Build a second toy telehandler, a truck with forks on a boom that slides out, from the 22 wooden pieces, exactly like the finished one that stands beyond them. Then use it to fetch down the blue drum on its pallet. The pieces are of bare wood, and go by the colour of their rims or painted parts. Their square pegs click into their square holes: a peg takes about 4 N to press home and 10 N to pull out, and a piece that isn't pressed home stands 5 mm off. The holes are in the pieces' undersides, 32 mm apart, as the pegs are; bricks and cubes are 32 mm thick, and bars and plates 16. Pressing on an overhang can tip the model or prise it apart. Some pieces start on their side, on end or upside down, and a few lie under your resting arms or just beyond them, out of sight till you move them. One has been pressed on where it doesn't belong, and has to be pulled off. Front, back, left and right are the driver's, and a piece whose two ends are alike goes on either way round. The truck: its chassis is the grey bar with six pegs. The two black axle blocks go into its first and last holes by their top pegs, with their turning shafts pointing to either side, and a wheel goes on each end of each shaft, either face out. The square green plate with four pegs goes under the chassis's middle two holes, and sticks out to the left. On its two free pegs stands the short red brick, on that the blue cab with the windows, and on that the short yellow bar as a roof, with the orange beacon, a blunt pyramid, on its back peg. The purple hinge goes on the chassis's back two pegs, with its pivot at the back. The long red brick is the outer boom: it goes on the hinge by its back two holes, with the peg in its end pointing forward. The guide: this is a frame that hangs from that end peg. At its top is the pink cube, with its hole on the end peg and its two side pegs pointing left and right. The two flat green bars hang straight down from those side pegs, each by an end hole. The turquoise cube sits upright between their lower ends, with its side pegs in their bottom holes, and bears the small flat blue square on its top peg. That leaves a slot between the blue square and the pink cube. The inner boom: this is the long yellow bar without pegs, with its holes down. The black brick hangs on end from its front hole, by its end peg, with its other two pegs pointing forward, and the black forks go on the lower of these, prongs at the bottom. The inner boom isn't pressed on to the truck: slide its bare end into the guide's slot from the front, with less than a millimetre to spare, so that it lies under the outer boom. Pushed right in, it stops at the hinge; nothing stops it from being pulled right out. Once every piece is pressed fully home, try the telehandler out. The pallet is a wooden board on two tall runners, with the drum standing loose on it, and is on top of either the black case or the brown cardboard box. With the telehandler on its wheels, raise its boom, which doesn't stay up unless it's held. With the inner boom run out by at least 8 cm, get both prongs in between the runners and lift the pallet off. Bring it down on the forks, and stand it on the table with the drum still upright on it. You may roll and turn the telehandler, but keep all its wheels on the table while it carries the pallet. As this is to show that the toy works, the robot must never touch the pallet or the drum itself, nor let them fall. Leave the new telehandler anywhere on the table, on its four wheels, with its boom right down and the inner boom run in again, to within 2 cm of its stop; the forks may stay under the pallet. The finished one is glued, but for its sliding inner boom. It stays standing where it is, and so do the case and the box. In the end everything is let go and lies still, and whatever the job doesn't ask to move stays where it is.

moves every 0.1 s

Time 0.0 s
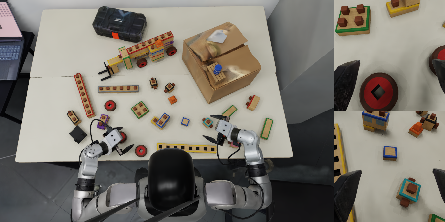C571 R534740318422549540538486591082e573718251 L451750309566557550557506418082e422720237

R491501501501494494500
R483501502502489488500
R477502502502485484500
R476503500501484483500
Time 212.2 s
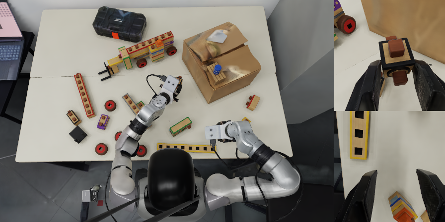C571 R544736310477596517490480598045e577677262 L506736363549546574583502444033e455717293

L528512478499522500490
L524518478499521501490
L519522479498518501490
L512521484498513501490
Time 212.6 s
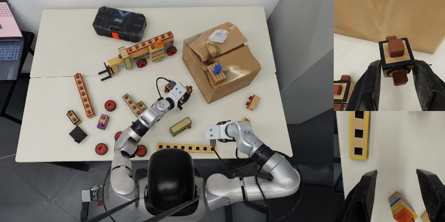C571 R544736310477596517490480598045e577677262 L515742355566548558565502424033e455718292

L507518488498510500490
L506516490498507500490
L504515492498506500490
L503512494499504500490
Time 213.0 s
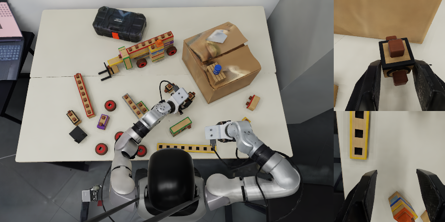C571 R544736310477596517490480598045e577677262 L518747351571549550557502418033e455719291

L502510496499503500490
L502508496499503499490
L501508497
L501507497499502499490
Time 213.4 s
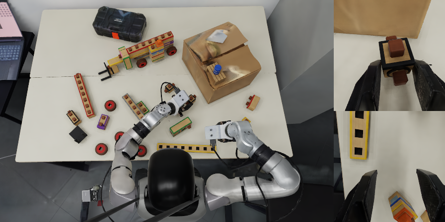C571 R544736310477596517490480598045e577677262 L519750349573550547553502415033e455719291

L501507497499502500490
L501506497
L500503499
hold
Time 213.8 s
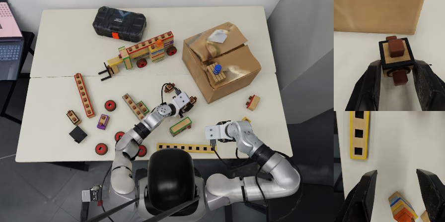C571 R544736310477596517490480598045e577677262 L520752348574551545551502414033e455720291

hold
hold
hold
hold
hold
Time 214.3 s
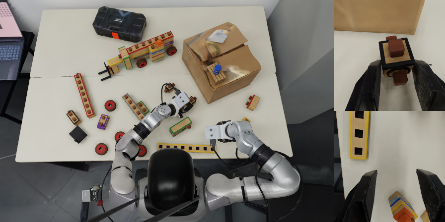C571 R544736310477596517490480598045e577677262 L519752348574551545552501414033e455720291

hold
hold
hold
L500506499499504500490
L500510499500508500490
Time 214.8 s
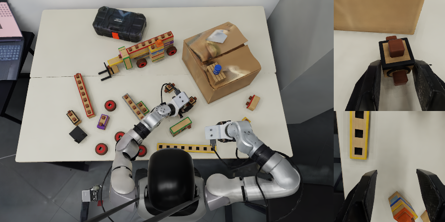C571 R544736310477596517490480598045e577677262 L519753348575550543550499413033e456720291

L499512500501509501490
L499506501501506501490
L499505501501505501490
L500505500501506501490
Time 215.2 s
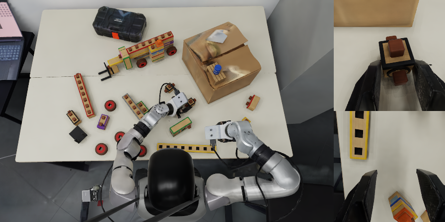C571 R544736310477596517490480598045e577677262 L519756348578550537543499410033e457719291

L499507500501506501490
L499507500501506501490
L499507501501505501490
L499504501502504501490
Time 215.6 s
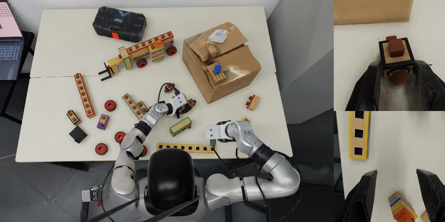C571 R544736310477596517490480598045e577677262 L519759348581550532537499407033e460719292

L499501501
hold
hold
hold
L499501500500500502516
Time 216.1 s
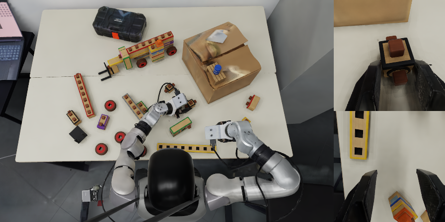C571 R544736310477596517490480598045e577677262 L519759348581549532536500407033e460719292

L499501500500500502516
L499500500500500501513
hold
hold
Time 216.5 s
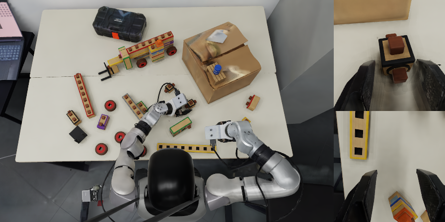C571 R544736310477596517490480598045e577677262 L519759348580551531536501407047e460718292

hold
hold
R495500514499497500500 L495496498
R490500528497495500500 L489493495500500499500
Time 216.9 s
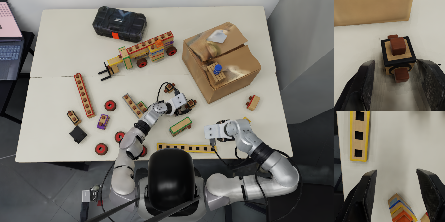C571 R543737310477596515489482598045e577678263 L518758348580551532536502407047e459718292

R490498536498495499500 L488492492
R491499537498496495500 L486489492498499497500
R487501537498494493500 L480486494498496497500
R486503535498494492500 L478485495498495497500
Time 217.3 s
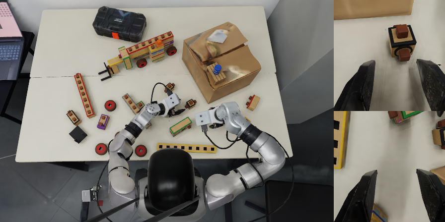C571 R534738324478597508478487597045e571684281 L510755346579551534539502408047e449719290

R490504531498494490510 L475484501498492496500
R488505529499493488510 L471485507498489496500
R488505527500493488506 L469487510498487496500
R489506526502493487500 L468490513499485497500
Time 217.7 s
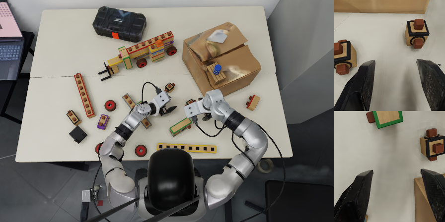C571 R529740332488599503468493595055e562687291 L500751348576550542548501412047e441719287

R489507526503493486500 L466492516499483498500
R491505522503494488500 L471494515499485498500
R493505521504495488500 L470495512500486499500
R493505519505495489500 L469496510500487499500
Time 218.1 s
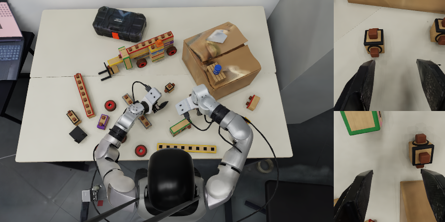C571 R523745339503600504459498591055e551689298 L488749353566550556564501423047e437718285

R492505518505495489500 L469495509500488499500
R496502516504496491500 L475495507500490499500
R497502515505497492500 L484497504500494499500
R497502514505497493500e481496504 L492499502499497499500
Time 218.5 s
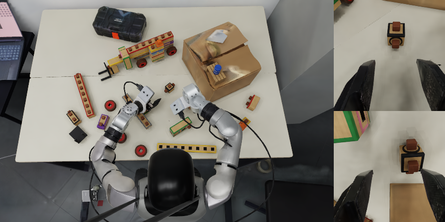C571 R520748342513599507454500589055e543691301 L481748356560550562571502429047e434718283

R496502513505497493500e482495504 L496500501
R497501510503498495500 L496500501
R498502508503498496500 L496499501
R497500509503498496500 L496499501
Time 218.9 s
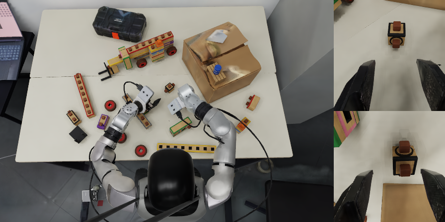C571 R519751345518598510451500587055e538691302 L481748356560550562571502430047e434718283

R497501509503498495500 L497500501
R498500509504498495500 L498501500
R502498508504499496500 L498502500
R502497506503499498500
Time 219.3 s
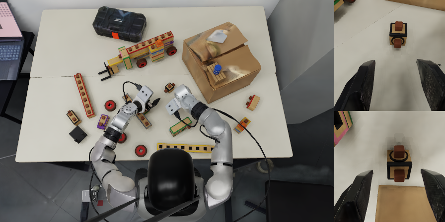C571 R517752346521597512449501586055e535693302 L480748356560550563572501430047e434718283

R502496505
R501496505
R501495504
R501495504
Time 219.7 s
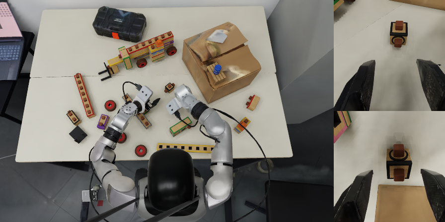C571 R518752346521597512449500586055e535693302 L480748356560550563572501431047e434718283

R500496504
R501496503
R500498502
hold
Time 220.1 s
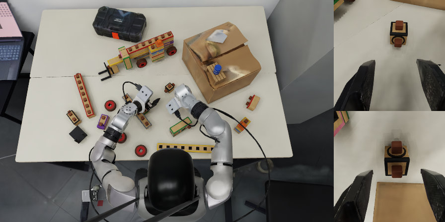C571 R518751347522597513449500586055e535692302 L480748356560550563572501431047e434718283

hold
hold
R502507502
R503514503
R505519503
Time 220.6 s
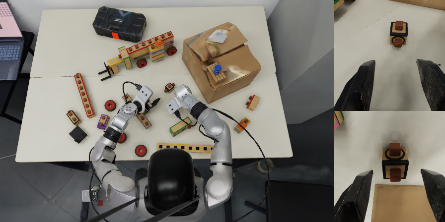C571 R518754348521597514449499586055e534694302 L480748356560550563572501431047e434718283

R506520503
R506516502
R505513502
R504510501
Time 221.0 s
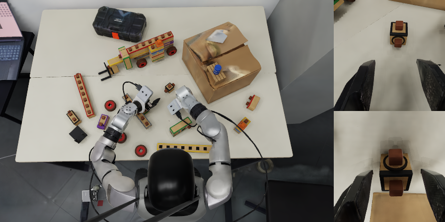C571 R519759349521597514449499586055e532697302 L480748356560550563572501431047e434718283

R504508500
R504505499500500499460
R502504499499500499460
R502503498499500499460
